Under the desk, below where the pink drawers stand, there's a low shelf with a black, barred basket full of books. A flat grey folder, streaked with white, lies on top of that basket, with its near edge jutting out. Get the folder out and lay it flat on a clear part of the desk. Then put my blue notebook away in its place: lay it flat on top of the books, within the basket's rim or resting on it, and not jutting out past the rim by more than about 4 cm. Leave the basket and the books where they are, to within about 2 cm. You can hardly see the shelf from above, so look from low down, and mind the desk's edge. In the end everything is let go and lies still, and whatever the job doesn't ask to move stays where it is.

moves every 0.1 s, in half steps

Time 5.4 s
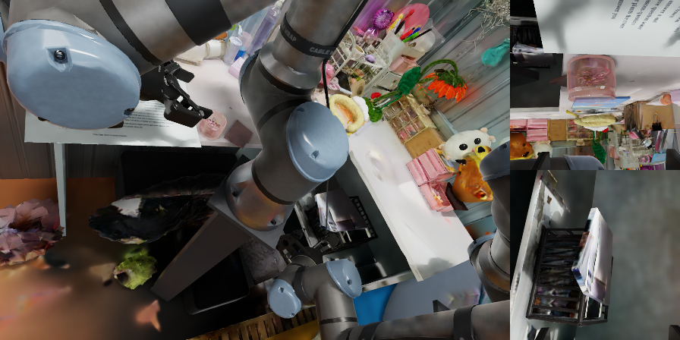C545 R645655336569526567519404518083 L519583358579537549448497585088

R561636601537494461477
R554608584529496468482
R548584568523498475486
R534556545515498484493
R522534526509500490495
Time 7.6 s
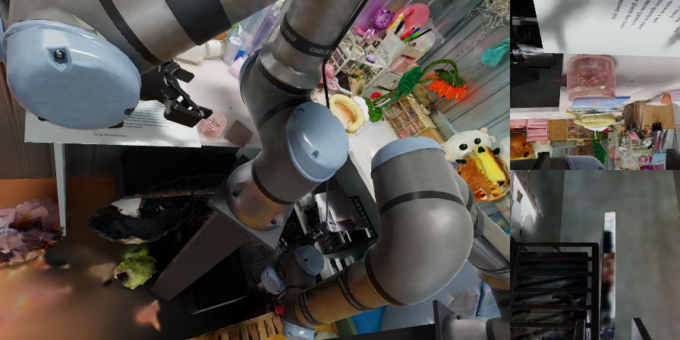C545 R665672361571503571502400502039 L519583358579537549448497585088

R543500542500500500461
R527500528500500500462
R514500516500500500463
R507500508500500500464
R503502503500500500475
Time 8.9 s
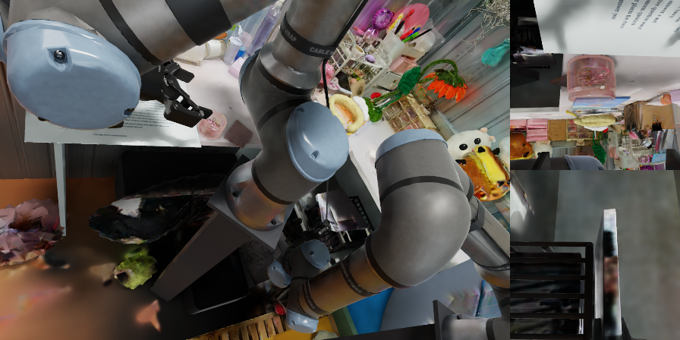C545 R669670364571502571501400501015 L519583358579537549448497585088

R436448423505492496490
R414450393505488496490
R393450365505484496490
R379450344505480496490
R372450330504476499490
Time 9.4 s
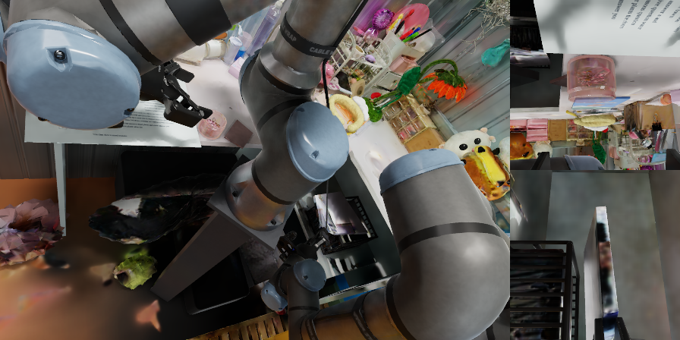C545 R656662348566498575498400499010 L519583358579537549448497585088

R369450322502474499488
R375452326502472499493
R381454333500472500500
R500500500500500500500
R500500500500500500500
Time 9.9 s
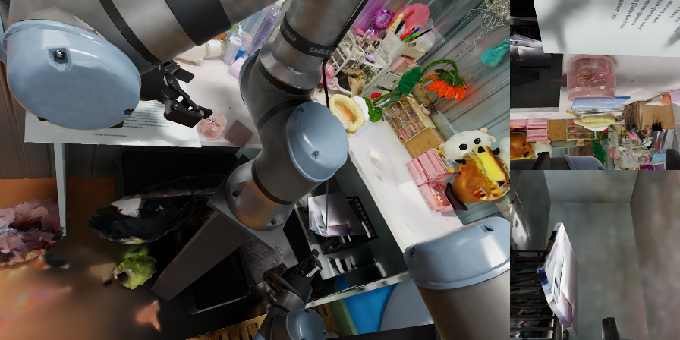C545 R640657328557497582498400498000 L519583358579537549448497585088

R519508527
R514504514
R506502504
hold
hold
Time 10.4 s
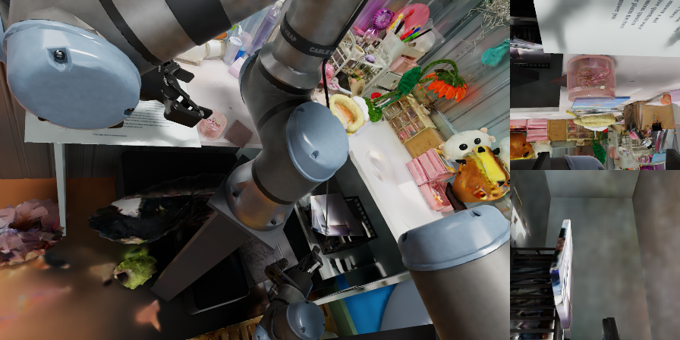C545 R642657330558497581498400498000 L519583358579537549448497585088

hold
hold
R511510507500498500540
R523518515500498500540
R547538530498496501540
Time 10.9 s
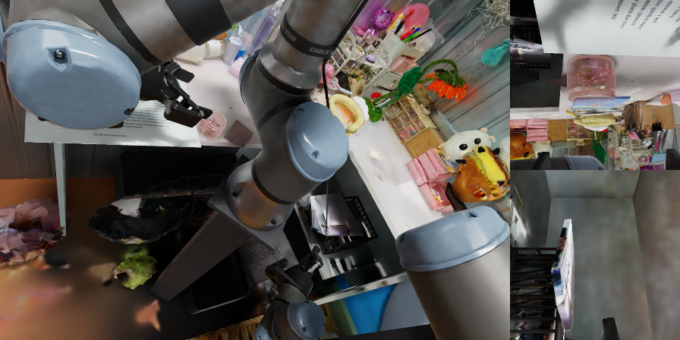C545 R644658331558497582498400498006 L519583358579537549448497585088

R567554544499494503540
R586568556497492503538
R598576564497490503525
R599566579497492503511
R599554590496492501510
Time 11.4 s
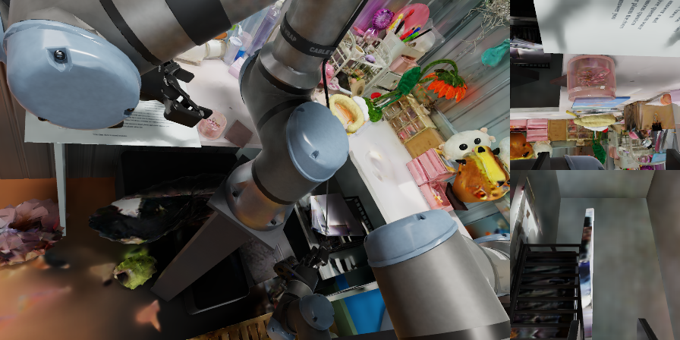C545 R656668340555499584500400499049 L519583358579537549448497585088

R589536597498496501496
R581520598498498501493
R568510592500498500490
R558504583500500500490
R548502572500500500493
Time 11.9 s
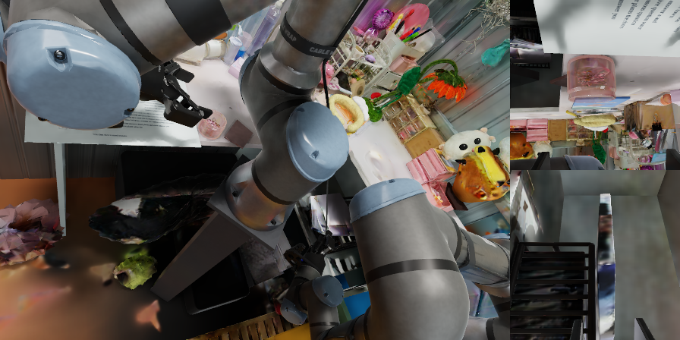C545 R667671354553500585500400500042 L519583358579537549448497585088

R542502563500500500495
R530500547500500500460
R519500529500500500460
R511500517500500500461
R505500509500500500462
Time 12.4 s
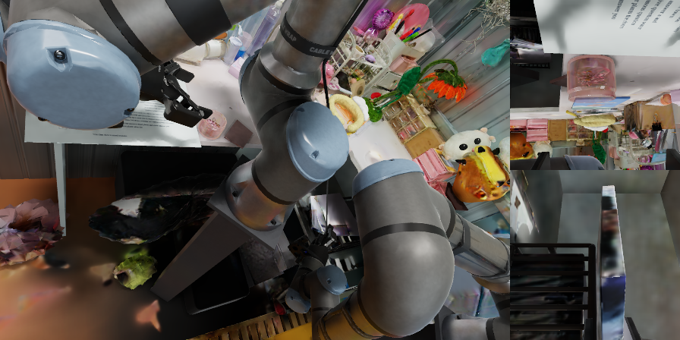C545 R672672360553500585500400500021 L519583358579537549448497585088

R501500504500500500473
R501500502500500500485
R500500500500500500485
R500500500500500500485
hold
R499488498
R499476496502500499490
R492464490
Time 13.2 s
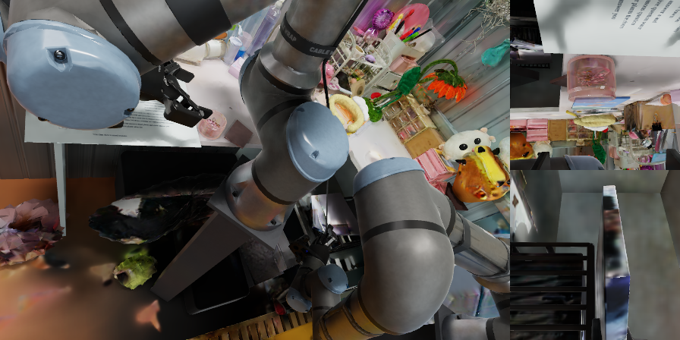C545 R672671361553500585500400500016 L519583358579537549448497585088

R485454482504500499490
R478456474
R474462469503500497490
R478472474
R485482482
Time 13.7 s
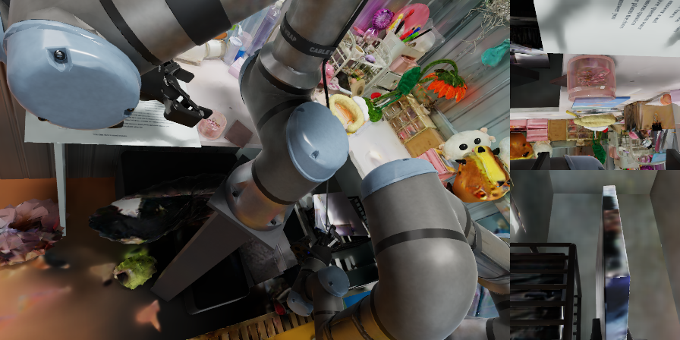C545 R670665357553498585498400498016 L519583358579537549448497585088

R490490489
R493494494
R495496498
R497496497
R497498499
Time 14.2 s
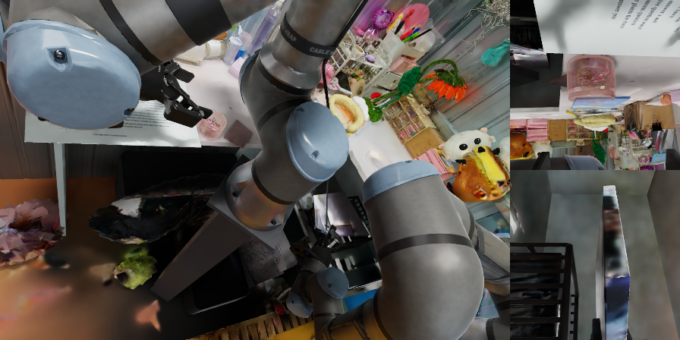C545 R669664356553497584498400498016 L519583358579537549448497585088

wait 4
R491498488
R483496476
R464490447
R447486424
R423480394500498500490
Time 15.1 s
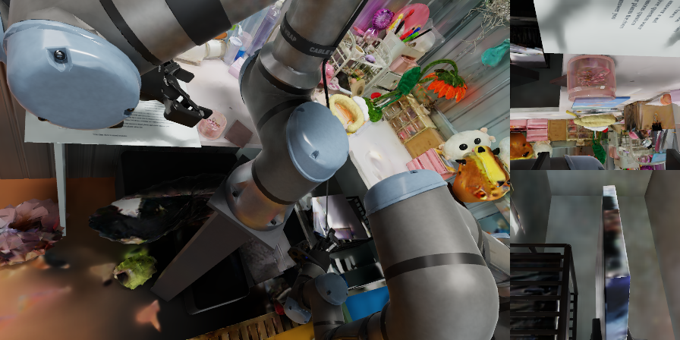C545 R665663351553497585498400498016 L519583358579537549448497585088

R405476373
R387472360
R378468353
R369466352
R365462351
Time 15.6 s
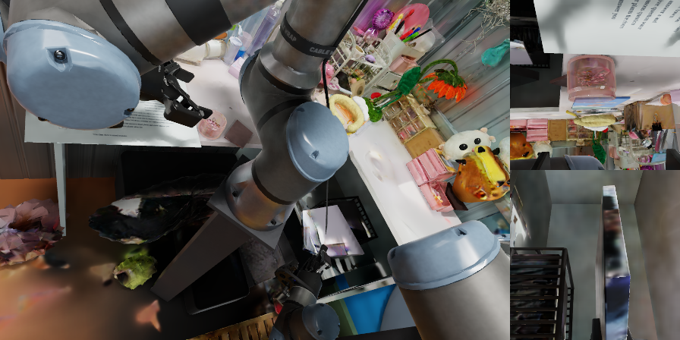C545 R648659331553497585498400498016 L519583358579537549448497585088

R365448358
R369434363
R386402380
R404374395
R433344422
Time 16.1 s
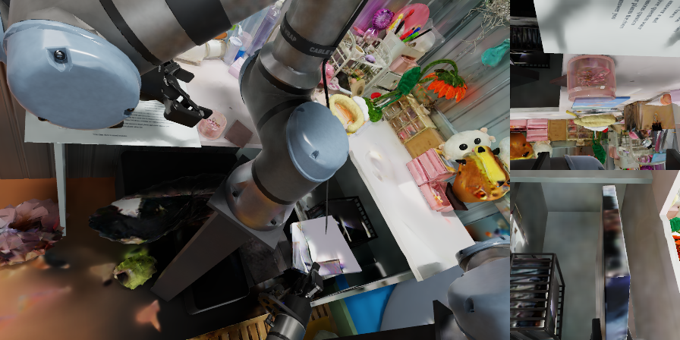C545 R630647311553497585498400498016 L519583358579537549448497585088

R458324443
R478310463
R494302477
R503300486
R512300491
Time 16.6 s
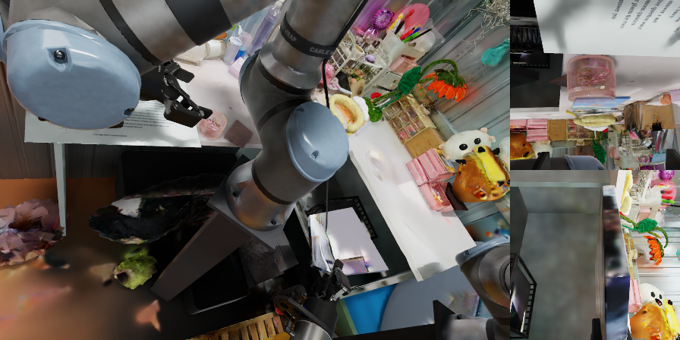C545 R626619305553497585498400498016 L519583358579537549448497585088

R534320505
R552340515
R587380534
R617416551
R644452567
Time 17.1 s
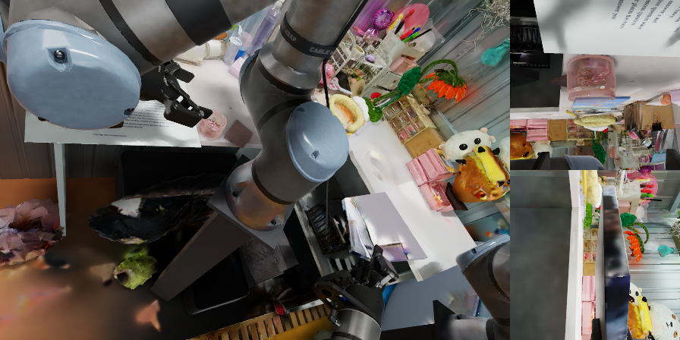C545 R635596309553497585498400498016 L519583358579537549448497585088

R660480578
R666498582
R669508583
R648514574
R628518564
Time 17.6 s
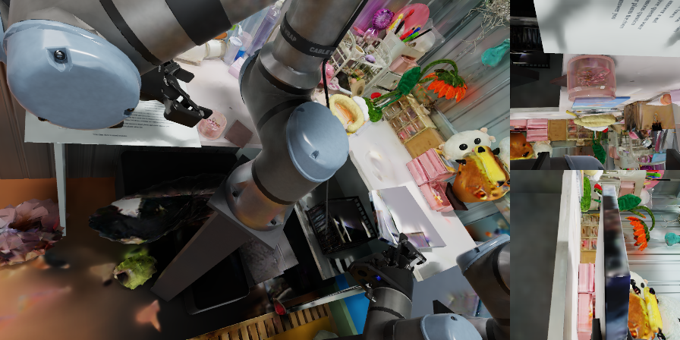C545 R659596320553497585498400498016 L519583358579537549448497585088

R591526545
R560534529
R536540517
R519542510
R510532505
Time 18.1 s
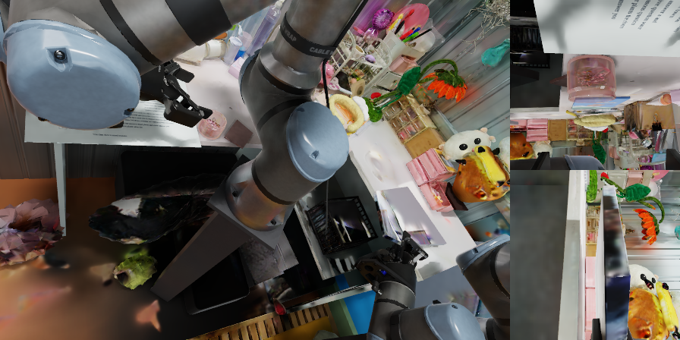C545 R669601325553498585499400498016 L519583358579537549448497585088

R505522502
R503514501
R503508501
R500504500
hold
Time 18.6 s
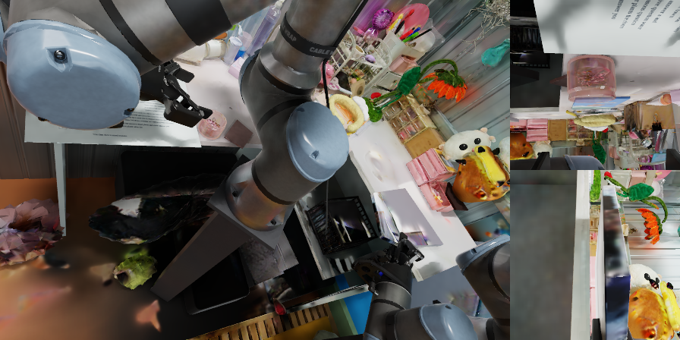C545 R669603325553497585498400498016 L519583358579537549448497585088

hold
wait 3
R500502500
R500506500
R500506500501500502535
R501506502501500502535
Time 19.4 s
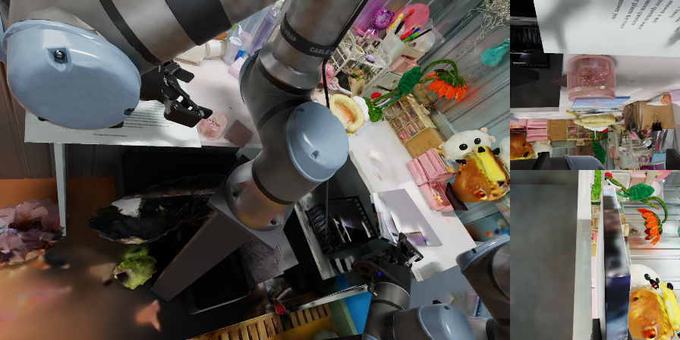C545 R669603325553497585498400498016 L519583358579537549448497585088

R500504500501500502535
R501502502500500500535
R493502486500500500527
R483502472500500500513
R460502466500502500500
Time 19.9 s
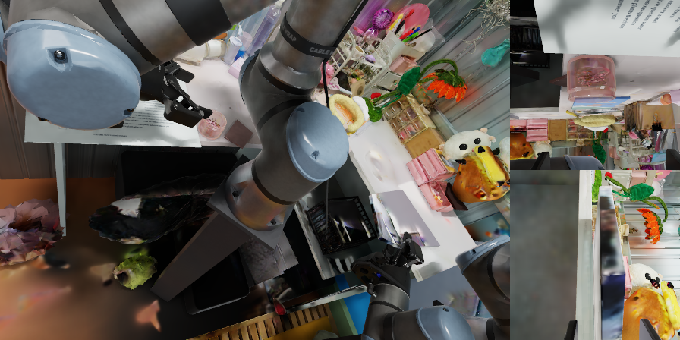C545 R668604324553497585499400498050 L519583358579537549448497585088

R439500467500504500500
R406500483498510501500
R381500501497514503500
R373502514497516503500
R372504523497516503500
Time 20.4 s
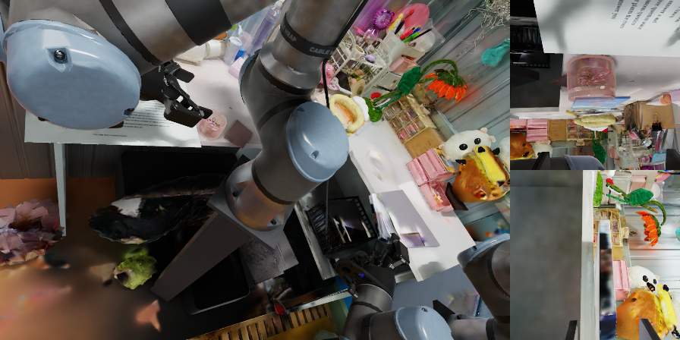C545 R654604321557498582499400499050 L519583358579537549448497585088

R402524523497514503500
R432544518498510501500
R480548520498506501500
R518544521
R551532524
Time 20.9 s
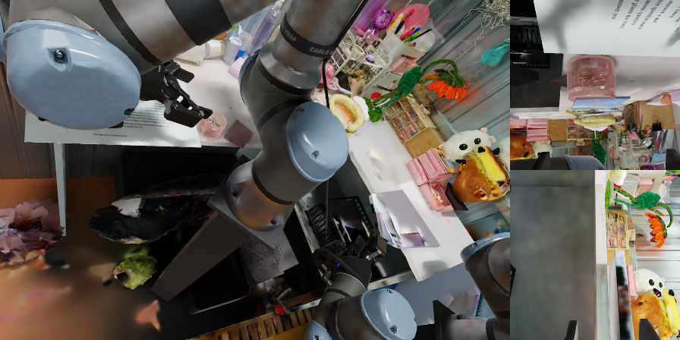C545 R646609324561500579500400500050 L519583358579537549448497585088

R574520526
R588510530
R595504531
R596502531
R599500532
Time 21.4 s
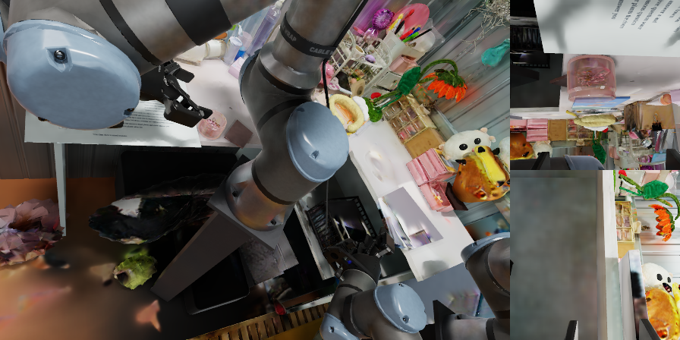C545 R659611329561500579500400500050 L519583358579537549448497585088

R589500529
R582498525
R558498519
R538498512
R522500507
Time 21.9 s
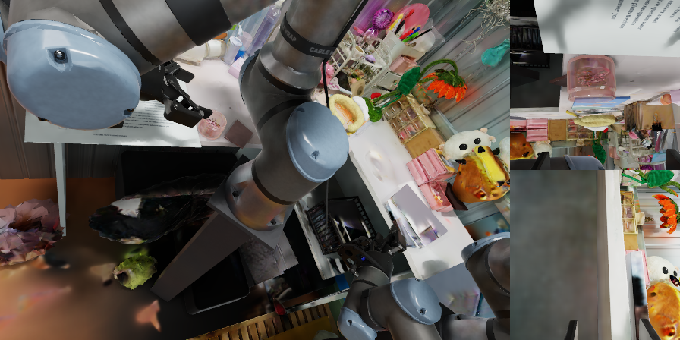C545 R669611332561500579500400500050 L519583358579537549448497585088

R510500505
R505500502
hold
hold
hold
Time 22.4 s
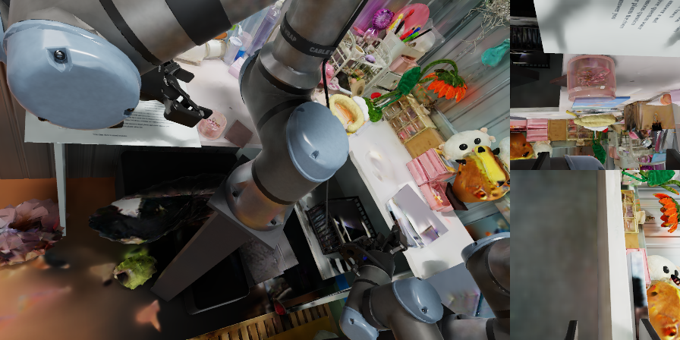C545 R670611333561500579500400500050 L519583358579537549448497585088

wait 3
R484500491
R470498483
R447496471501502502500
R428492460500504506500
R431486468500510517500
R441480479500518528500
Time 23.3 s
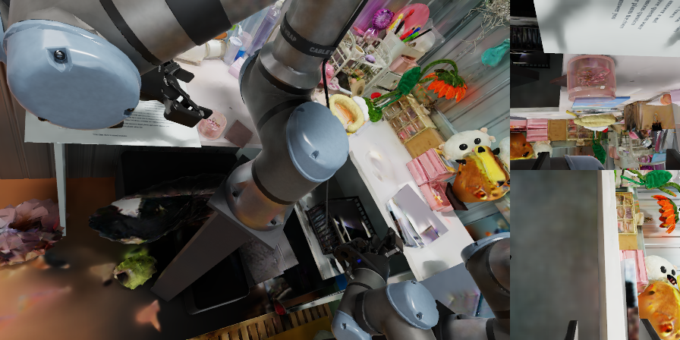C545 R663610329563502578503400500050 L519583358579537549448497585088

R459470498499530543508
R473460514497540556508
R481452530499550568513
R487446541500556575513
R485444552503560578513
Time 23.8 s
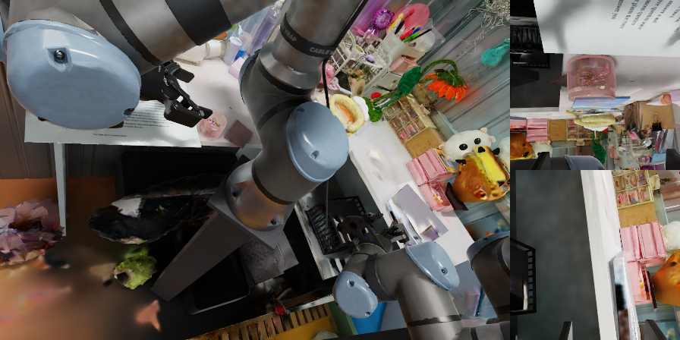C545 R659605331574523563531405497060 L519583358579537549448497585088

R483444557504564580510
R470448564507566578512
R460450570507568578511
R441454577509570578511
R426458583511572577510
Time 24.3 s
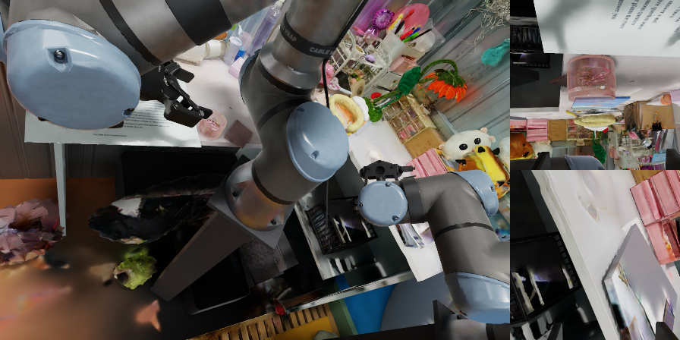C545 R654598340576553538563425478073 L519583358579537549448497585088

R401462591510574575511
R383464598512574572509
R360468611512576572509
R344472621511576571508
R330480628508574567506
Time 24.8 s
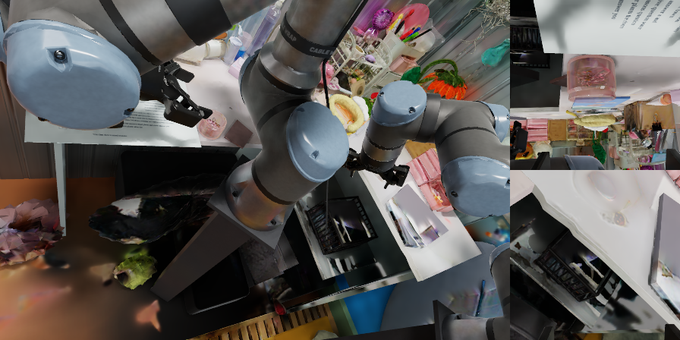C545 R635593355561578514572454447084 L519583358579537549448497585088

R320484636507572566500
R315490640504570563500
R312494643503568561500
R313498645502566559500
R313502647499564556500
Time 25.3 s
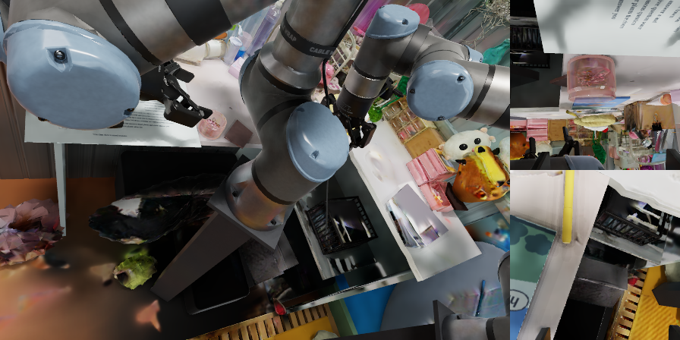C545 R608591376534594499559478422088 L519583358579537549448497585088

R319506645498560554500
R326508642495556551500
R353524622496546542500
R376538605495538534500
R409562578497524522500
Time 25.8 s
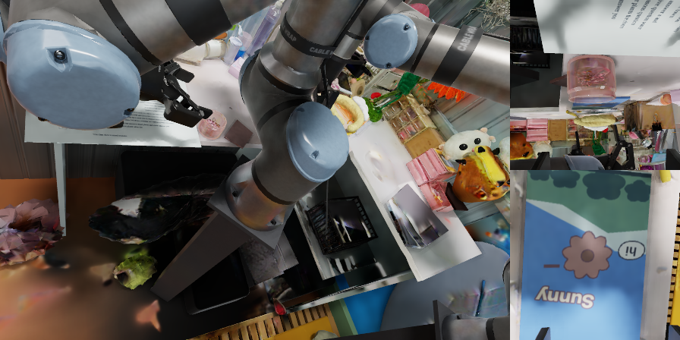C545 R584593395509599491539489409088 L519583358579537549448497585088

R434582558498516513500
R459584539498508507500
R476580522
R487558511
R493540505
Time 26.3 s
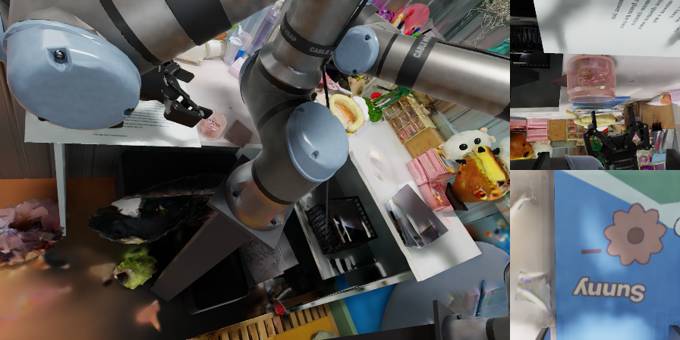C545 R577604401504599490535490407088 L519583358579537549448497585088

R497524503
R498514501
R498508501
R500506500
R500504500
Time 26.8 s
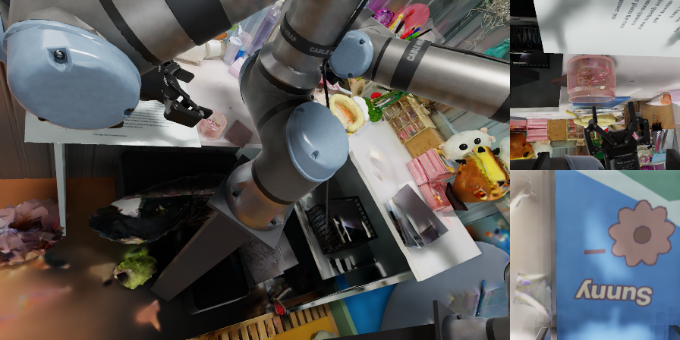C545 R577606401504599490535489407088 L519583358579537549448497585088

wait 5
R500502500
R500506500
R500508500
R500510500
R501508491
R505508483
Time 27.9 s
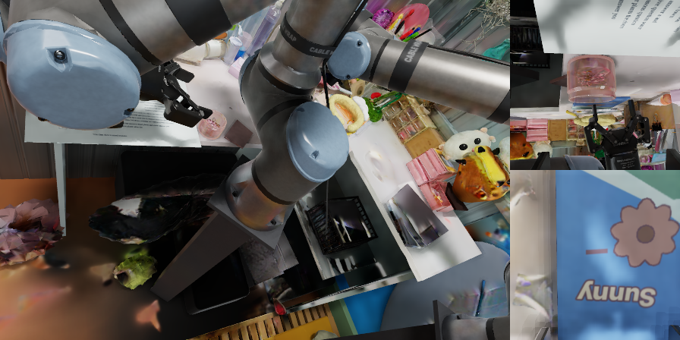C545 R577607401504599490535489407088 L519583358579537549448497585088

R504506475500494500500
R502502470500488500500
R500496460500478500500
R500496453500472500500
R502496446500466500500
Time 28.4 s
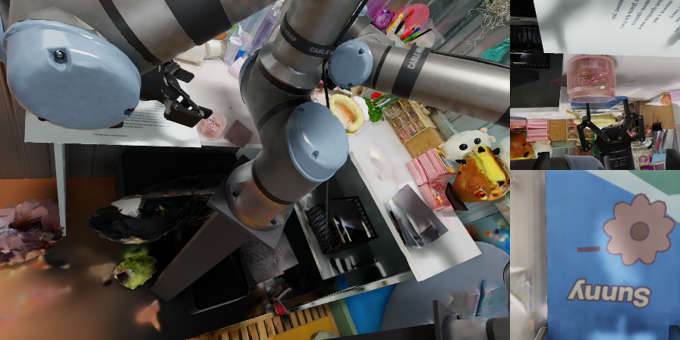C545 R577608397504599490542489410088 L519583358579537549448497585088

R502496442500464500500
R505496438500462500500
R507498438500460500500
R510498439500460500500
R511498438502460499500
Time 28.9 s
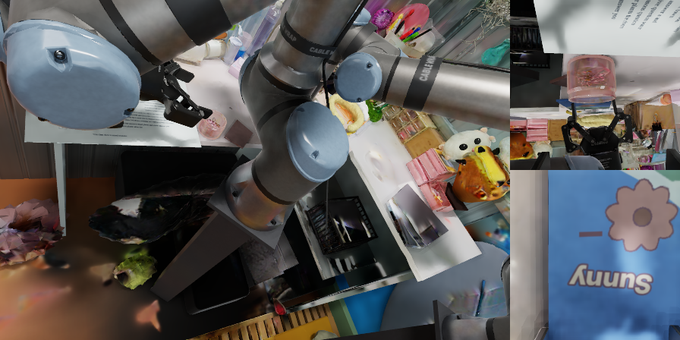C545 R578608388506599491558489420088 L519583358579537549448497585088

R516498439502460499500
R519498440500460500500
R521496441500458500500
R523496440500458500500
R524498442500460500500
